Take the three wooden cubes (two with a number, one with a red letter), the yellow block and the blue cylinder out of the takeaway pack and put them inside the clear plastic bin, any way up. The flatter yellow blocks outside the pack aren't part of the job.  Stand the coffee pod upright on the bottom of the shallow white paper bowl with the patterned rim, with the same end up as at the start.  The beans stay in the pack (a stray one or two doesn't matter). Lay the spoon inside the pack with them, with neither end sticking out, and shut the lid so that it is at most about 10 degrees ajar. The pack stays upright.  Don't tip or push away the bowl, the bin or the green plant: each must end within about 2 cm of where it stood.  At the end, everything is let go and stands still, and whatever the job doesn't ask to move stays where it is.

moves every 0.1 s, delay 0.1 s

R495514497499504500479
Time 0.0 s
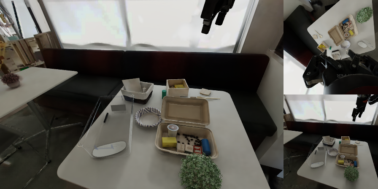C534 R560524364497597523426513434087e641444260

R490528494498508501479
R489529494498508501483
R485536494497509501492
R484539493497510502500
R482542492496512502500
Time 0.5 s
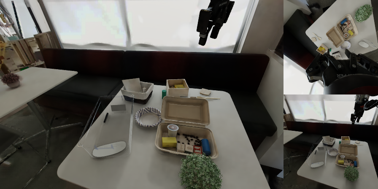C534 R558533362499598521421512440066e638444262

R486532494497509502500
R485533494497510502500
R484535493497511502500
R482540492497513502500
R486531493497510502500
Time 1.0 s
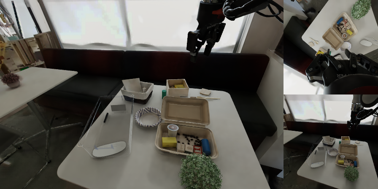C534 R553546360501599517414509450066e633443268

R485533494497510502500
R485535494497511503500
R483540492496513503500
R486532493497510502500
R485534493497510502500
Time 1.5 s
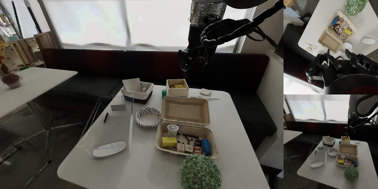C534 R549560357502599513408507461066e626444274

R484536493497511502500
R482541492496513502500
R486532493497510502500
R485534493496510502500
R483535493496511502500
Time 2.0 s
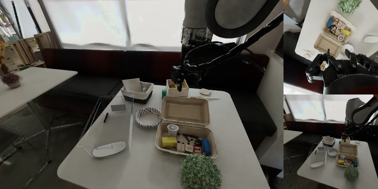C534 R544573354502600509404505473066e618445282

R480540492496513502500
R483531494497510502500
R481533494497510502500
R479535495496511502500
R477539494496513502500
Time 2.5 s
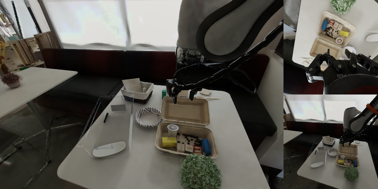C534 R541586351502600505401503484066e611448289

R480531496496510502500
R482530497497509501500
R484527499497508501500
R485525499498508501500
R486523499498507502500
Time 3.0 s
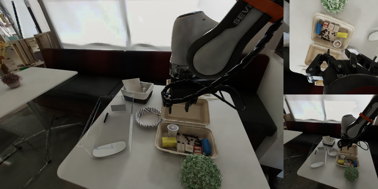C534 R536598349501600501400501495066e604453296

R488520500499505502500
R491516501499503501500
R492513502
R493511503
R494510503
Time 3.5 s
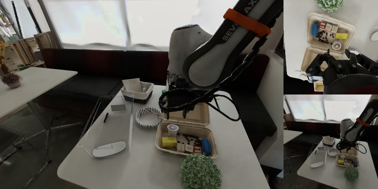C534 R535605348501600500400501499066e600456300

R494510503
R495510503
R495507503
R495504504
R495502504
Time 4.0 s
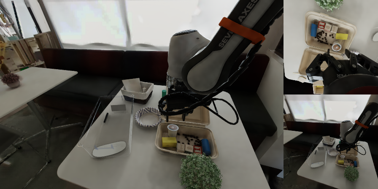C534 R534608348500600499400500499066e598458301

R496500504
R496500504
R496500504
R496500504
R496500503
R497500503
R497501503
R498501502
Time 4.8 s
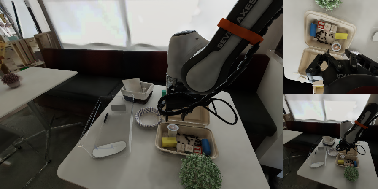C534 R534608348500600500400500499066e598458302

R498501502
R498501502
R497500502
R497500502
R498500502
R498501501
R499501501
hold
R499500501
R499500502
R498500501
R498500501
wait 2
R499511501
R499522500
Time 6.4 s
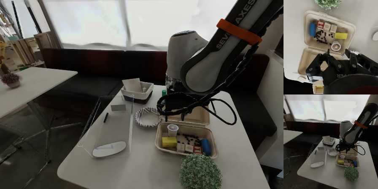C534 R533608349500600500400500500066e597459302

R499521500
R499525500
R499523501
R499518502
R499516502
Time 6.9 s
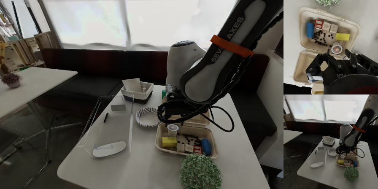C534 R533616348500600499400500500066e593462305

R499514502
R499512502
R499509502
R499508502
R499508502
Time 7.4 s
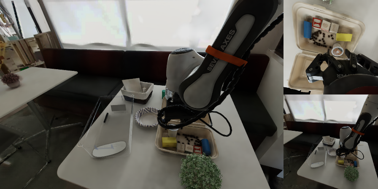C534 R533621348500600499400500500066e591465307

R500509502
R500510501
R500508501
R500505501
R499502502
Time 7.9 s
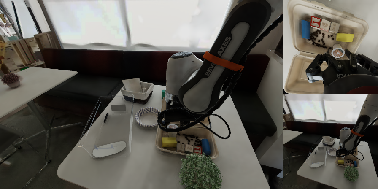C534 R533624348500600499400500500066e589467308

R500500502
hold
hold
hold
R500500501501500500460
R500500501501500500460
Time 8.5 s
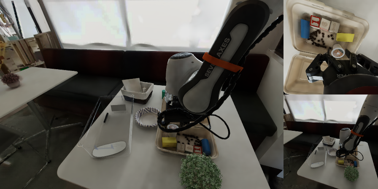C534 R533624348500600500400500500064e589468308

R500500500500500500460
R500500500500500500460
R501500499500500500460
R501500499500500500460
R501500499500500500460
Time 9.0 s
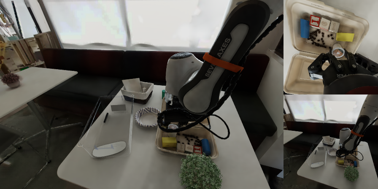C534 R533624349500600500400500500051e589467308

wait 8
R501488499
R501476499
R500464500500499500490
R500453500
R499454501500490500490
R499459501501482500490
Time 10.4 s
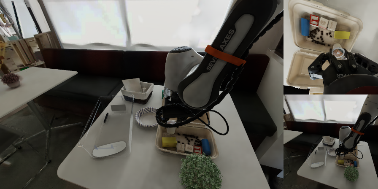C534 R531618350499600502400499500051e591465306

R498466504501475500490
R498472506502473500490
R496476508502471500490
R494478510502471500490
R491479512503470500490
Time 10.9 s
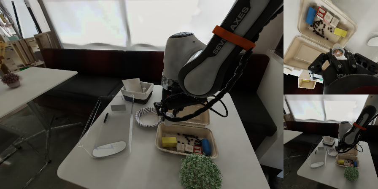C534 R527609353495600505404497471051e596460304

R488479514503470500490
R486481515503470501490
R486482516503471501490
R485484517503471501490
R484487518503470501490
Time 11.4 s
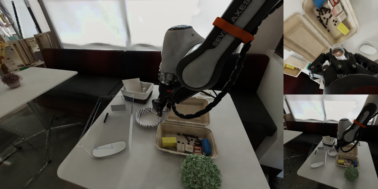C534 R523604358491599508421498439051e598460306

R482490518503470501490
R481494519503470501490
R480497520503470501490
R479499520503470501490
R479502520503470501490
